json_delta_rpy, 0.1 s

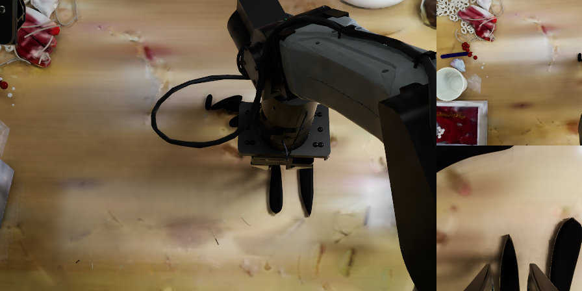R 277 -60 27, 0 0 -100, -2 -100 0, 24. L 276 225 321, 49 1 -87, -1 -100 -2, 98. Camera -17 0 693, 43 2 -90, 2 -100 -1

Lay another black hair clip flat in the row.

{"right": {"position": {"x": 9.8, "y": 6.9, "z": 3.6}, "rotation": {"roll": -0.3, "pitch": -0.3, "yaw": 8.6}, "grip": 0.26}}
